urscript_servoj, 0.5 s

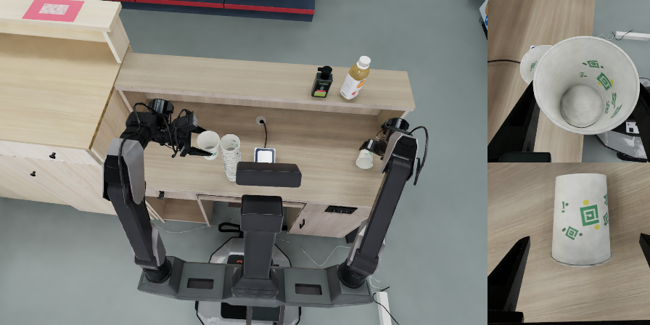R joints -22 134 -102 26 12 2, 470 -510 87, 32 -1 -95, -39 -91 -12, 92. L joints -5 95 -91 56 -59 73, 327 163 376, 6 -88 -47, -100 -7 1, 66. Camera -142 45 1158, 46 0 -89, 2 -100 1
servoj([-0.3827, 2.3436, -1.7732, 0.4606, 0.2059, 0.0355]) # right
rq_move(35) # right
servoj([-0.0807, 1.6633, -1.5835, 0.9716, -1.0242, 1.2813]) # left
rq_move(95) # left

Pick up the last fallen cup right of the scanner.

servoj([-0.3652, 2.4296, -1.8318, 0.4299, 0.1967, 0.0500]) # right
rq_move(33) # right
servoj([-0.1891, 1.6986, -1.6178, 0.7594, -0.9447, 1.0418]) # left
rq_move(121) # left
